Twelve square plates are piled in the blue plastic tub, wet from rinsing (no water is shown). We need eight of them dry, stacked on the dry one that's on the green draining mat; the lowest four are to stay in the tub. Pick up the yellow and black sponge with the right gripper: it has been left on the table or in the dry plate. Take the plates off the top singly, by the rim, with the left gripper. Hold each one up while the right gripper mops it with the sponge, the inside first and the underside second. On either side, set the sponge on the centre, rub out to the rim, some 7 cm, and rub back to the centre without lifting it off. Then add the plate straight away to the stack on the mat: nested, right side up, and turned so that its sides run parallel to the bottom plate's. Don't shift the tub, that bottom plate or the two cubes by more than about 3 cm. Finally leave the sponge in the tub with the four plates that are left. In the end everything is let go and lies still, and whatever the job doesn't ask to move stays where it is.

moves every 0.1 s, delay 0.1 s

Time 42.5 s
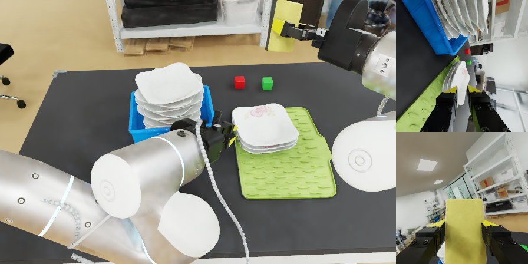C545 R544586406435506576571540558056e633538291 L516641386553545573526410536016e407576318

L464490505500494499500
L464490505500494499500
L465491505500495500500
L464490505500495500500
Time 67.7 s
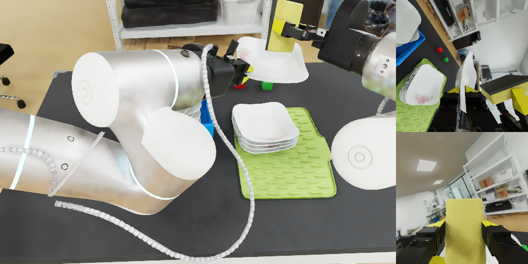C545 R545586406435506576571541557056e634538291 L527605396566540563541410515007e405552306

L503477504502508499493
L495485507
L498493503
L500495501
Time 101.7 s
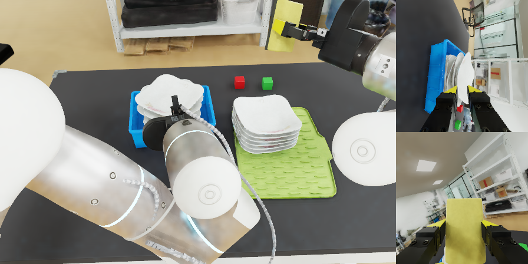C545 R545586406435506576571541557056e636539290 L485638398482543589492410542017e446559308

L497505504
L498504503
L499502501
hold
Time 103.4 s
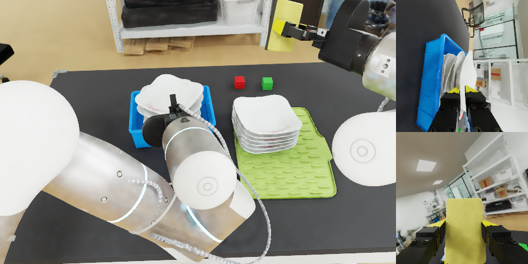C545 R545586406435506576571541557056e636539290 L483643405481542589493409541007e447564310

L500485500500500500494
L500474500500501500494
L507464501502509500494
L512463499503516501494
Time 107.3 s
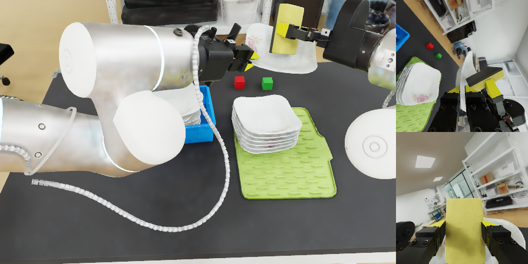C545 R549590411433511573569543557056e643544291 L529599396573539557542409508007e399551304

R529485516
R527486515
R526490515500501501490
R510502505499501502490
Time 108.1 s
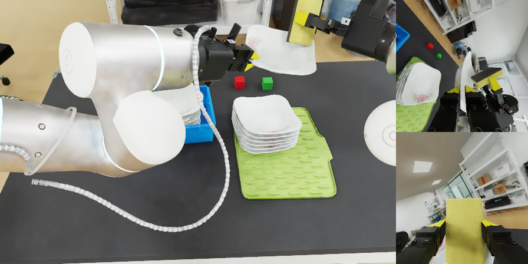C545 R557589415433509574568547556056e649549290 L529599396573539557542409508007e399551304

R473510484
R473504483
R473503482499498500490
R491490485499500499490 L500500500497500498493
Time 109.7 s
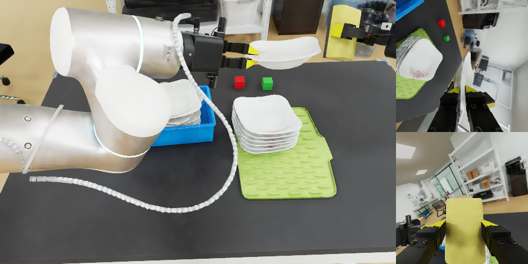C545 R573588397447530579582541539056e645525263 L528598397584536540514413548007e388563307

R499526491496502494490 L499502499490500493493
R498524490497502495490 L500503499490501493493
R497528486498503494490 L500503498486501491493
R496525487498502494490 L499502500490500493493
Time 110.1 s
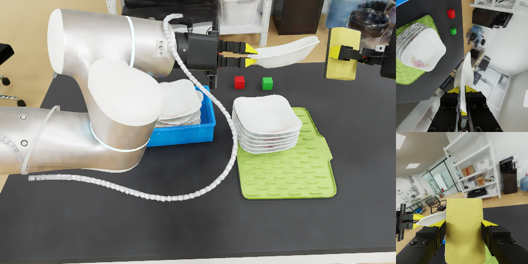C545 R574599392453537580587537534056e635521264 L529599397588532534504422562007e384568308

R486523492498501494490 L499502500490500493493
R480524495499503494490 L501502498487500491493
R480522495499501494490 L500503499490500493493
R474520498500500494490 L500503498490500493493
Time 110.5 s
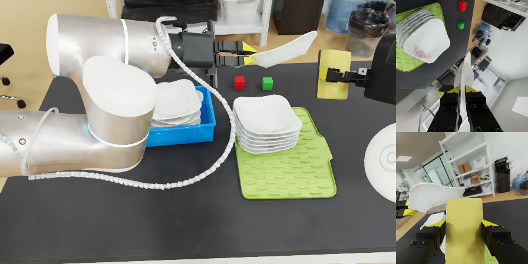C545 R569606390458542581590531530056e622518269 L528598397591528531497430571007e382572309

R471518502502502494490 L500502498487500491493
R471518501501501494490 L501503498489501493493
R475508508501500495490 L500503499493501495493
R476497516503501496490 L500502499494500496493
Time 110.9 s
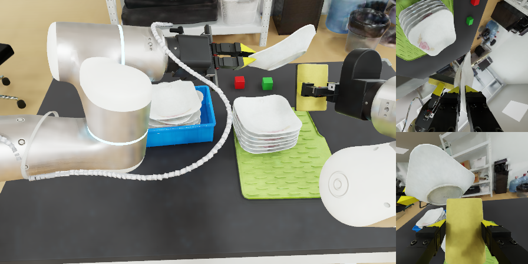C545 R559613391464544582593523528056e604518275 L528599397594523527491441581007e380577310

R496495521503499498490 L500502499496500497493
R517498523502497498490e529508512 L501502498
R524501515 L501502498
R522498516500500502490 L501502498
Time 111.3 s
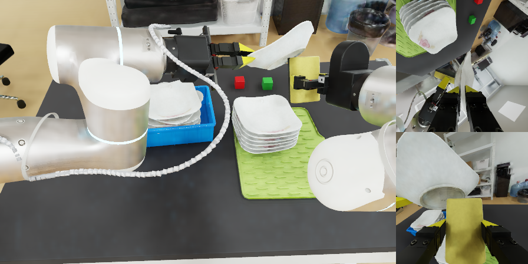C545 R561612398464542583593520530056e604520279 L528599398594521527489444582007e380579310

R522499520501497500490 L501502498
R522500516 L501501498
R515496518500500501490 L501501498
R507491524
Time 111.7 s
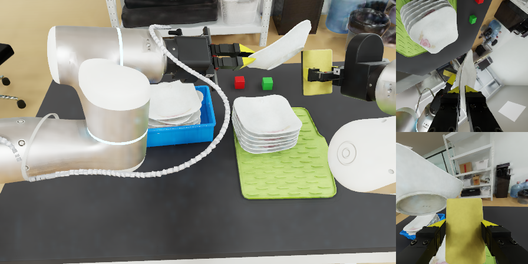C545 R567612404462542582592519533056e613523281 L528599397594521526489445582007e380579311

R511488526501499501490
R510489523501498500490
R504496507
R499501492
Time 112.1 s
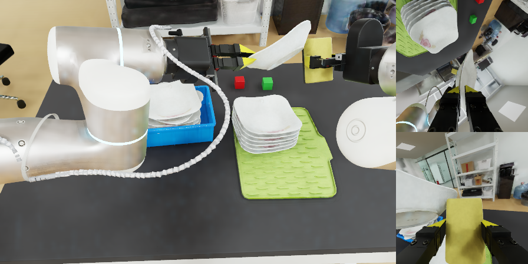C545 R570609412460542581592518536056e617524282 L528599397594521526489445583007e380579311

R492507480
R489509475
R479505477500498500490
R470501481500497499490
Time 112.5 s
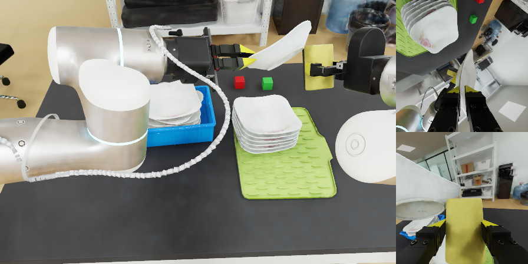C545 R567611405460541582592519536056e616524281 L528599397594521526489445583007e380579311

R467497482500496499490
R466496481501496499490
R490497478499502503490 L502507500503499506494
R509500473495506505490 L503515499507498511494
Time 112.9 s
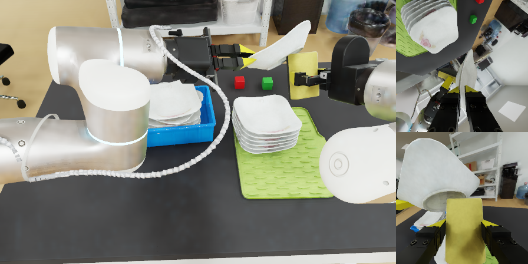C545 R558611398458542581591519537056e610521279 L528600397594522527490444582007e380578310

R514499479496506504490 L503512498507499510494
R519489488498502505490 L504513498507499510494
R526483493499500506490 L503516500509497513494
R526484496500501506490 L503513498506498510494
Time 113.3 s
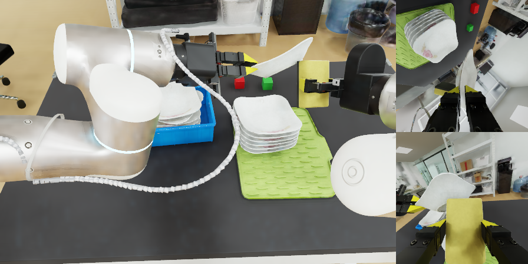C545 R563610390459543580591526532056e614518272 L529606397589532532496436576007e385571310

R521480501501499505490 L504511497506499510494
R519474505502497506490 L502514500508498512494
R520473507503499507490 L503512499507498511494
R513472510503499506490 L504512498507499511494
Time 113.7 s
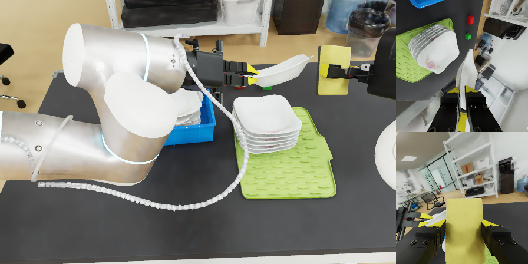C545 R572600391454538580588533534056e632520265 L530612396582543538505429570007e393561308

R503468513504497506490 L504514498508499512494
R502468514504497506490 L504513499507499511494
R500469511504497506490 L505514498508499511494
R497464511506497507490 L504515499509498512494
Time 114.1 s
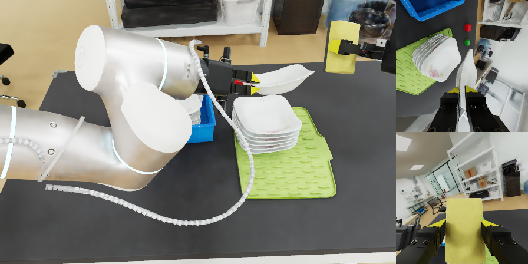C545 R572589396448531580583538540056e642524263 L531617396574550545514423563007e402554306

R497470508506498506490 L505514497507499511494
R486484509505498505490 L506514497507499511494
R472492511505497505490 L504514500508498512494
R469499510504496504490 L504514498506499511494
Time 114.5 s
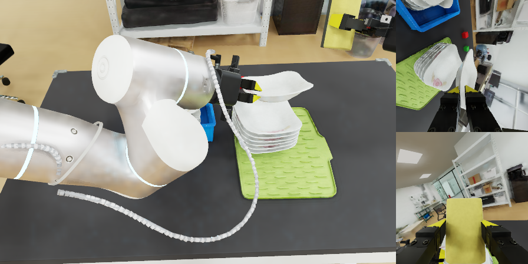C545 R567580400443519580579540546056e646529268 L532623395564556552524420556007e414548304

R469508508504496504490 L504514498507499511494
R471511508505497504490 L502513500508498511494
R472517507503497503490 L503514499507499511494
R482511504 L504508498504500507494
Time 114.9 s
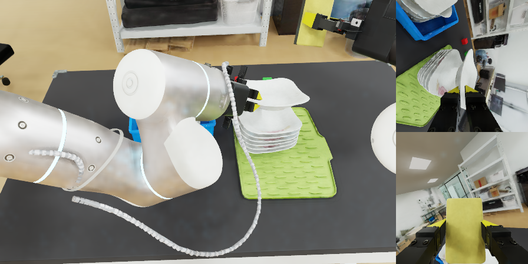C545 R557581402439511579575541552056e643533278 L533628395556559558533420550007e425543301

R486507504501498501490 L502507500503500505494
R486502505 L499508502504499504494
R487506505500498500490 L499509502503499504494
R488503503501498501490e499507509 L500510501502500504494
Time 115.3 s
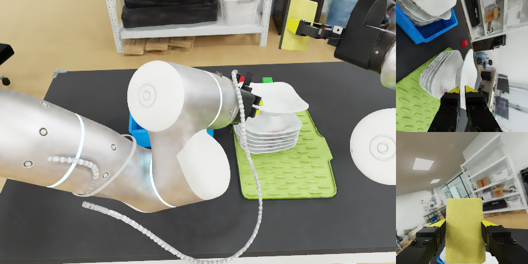C545 R550584404437509577573541555056e639536285 L534631394552560561538420547007e432542299

R492502503 L500506502502500503494
R493502503500499501490 L499504502
R494500503 L499503502502500502494
R496501503 L498502503
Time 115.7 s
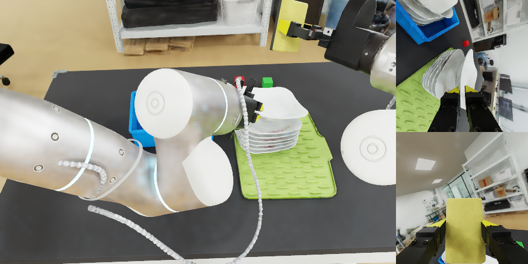C545 R547585405436508576572541556056e638538288 L534634394550561562541421546007e436543299

R495502502501499500490 L498503502502499502494
R495501502 L498502503
R497501502 L500502502
R498500501 L499500502
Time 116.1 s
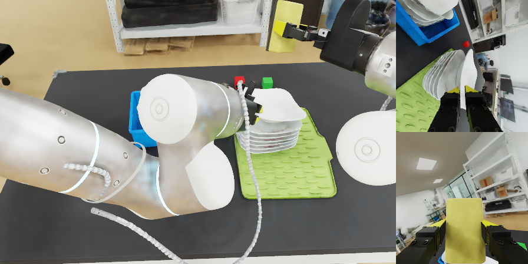C545 R545586405435508576571540557056e637539289 L534636394549561562542421545007e437543299

L498499503
L498498503
R500498500 L498498503
R500498500 L498498503
L499499502
hold
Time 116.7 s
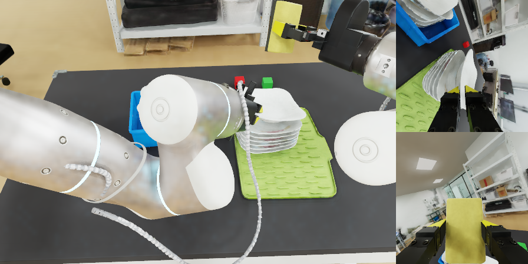C545 R545586406435508576571540557056e637539290 L534636394548561563542421545007e437544300

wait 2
L500505500502500498494
L500510500504501495494
L499517498502501495494
L496520499500500495494
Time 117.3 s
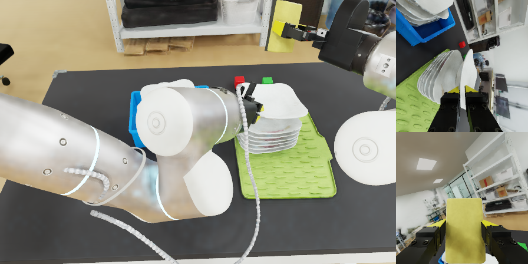C545 R545586406435508576571540557056e637539290 L534636395551555566539417539007e435548303

L499512498500500497514
L499507498498500499510
L498501495499500500506
L496497492
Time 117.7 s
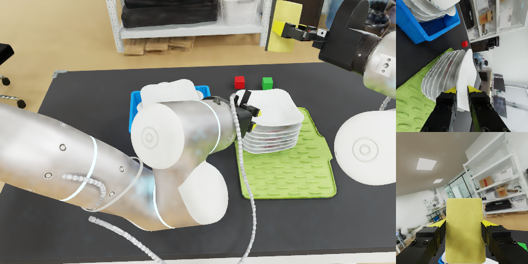C545 R545586406435508576571540557056e637539290 L533639395553554566537416539016e431554308

L490495482
L483491474
L477486480500500499500
L474481490501499499500
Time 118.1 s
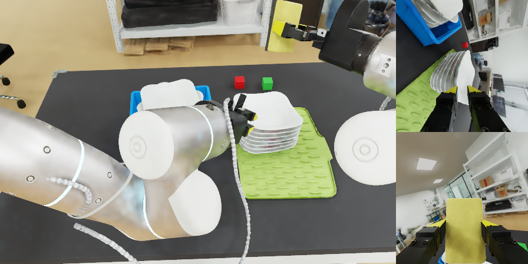C545 R545586406435508576571540557056e637539290 L528636387553553566536415539016e426550306

L467488501501497498500
L463496504501498498500
L459505506500497498500
L457506507500496498500
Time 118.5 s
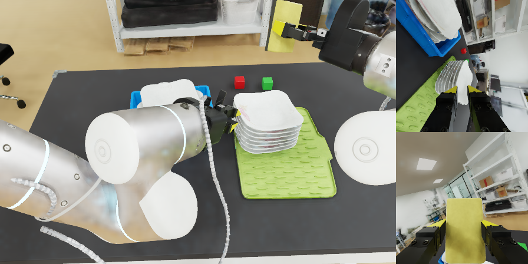C545 R545586406435508576571540557056e637539290 L517632387553550569534414537016e416549305

L460507506500497498500
L460507506500498498500
L458508507500497498500
L457508508500496498500
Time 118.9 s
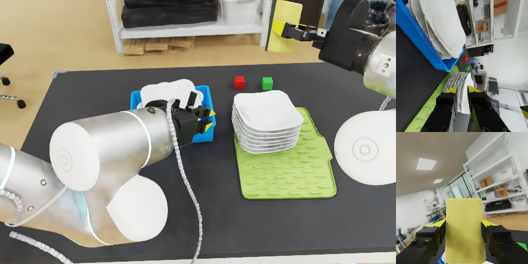C545 R545586406435508576571540557056e637539290 L501634390552547571530412537016e401554305

L459508507500497498500
L459508507501497498500
L458509508501497498500
L458510508500497498500
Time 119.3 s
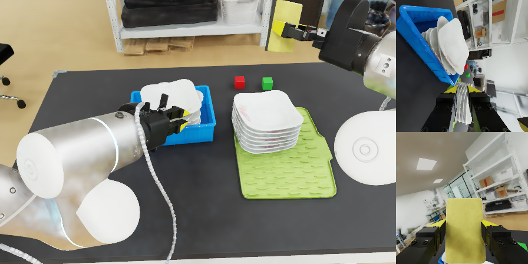C545 R545586406435508576571540557056e637539290 L489635392551545574528411535016e389559305

L458509509500496497500
L459508510500496497500
L473507507
L475505508
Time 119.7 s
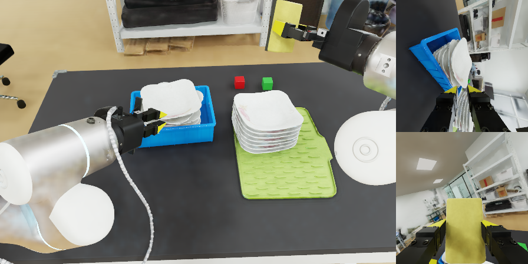C545 R545586406435508576571540557056e637539290 L474639395549543576523410536016e376566302

L480504506501499499500
L476504509501497499500
L482506506
L491505507
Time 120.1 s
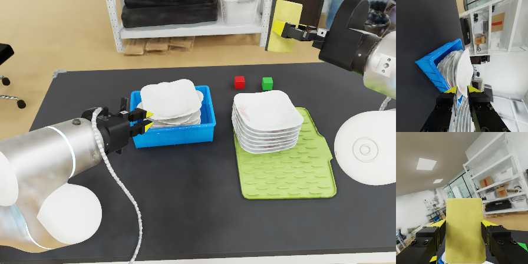C545 R545586406435508576571540557056e637539290 L467640398548542577522409535016e371569301

L497505509
L499504509
L501504506
L502504505
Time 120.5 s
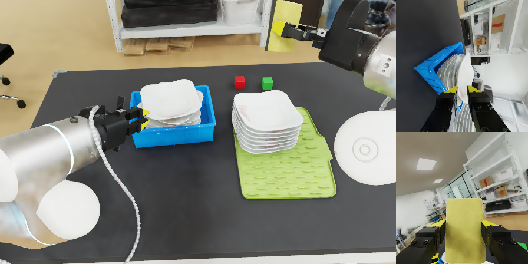C545 R545586406435508576571540557056e637539290 L466641401548542577522409535016e370571301

L502504504
L502504504
L501504504
L501503503
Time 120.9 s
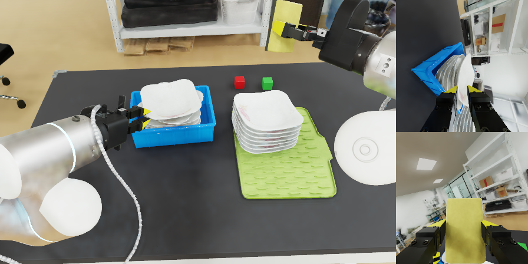C545 R545586406435508576571540557056e637539290 L466643403548541577522409535016e370573302

L501502502
L502501500
L502501499
L501501499
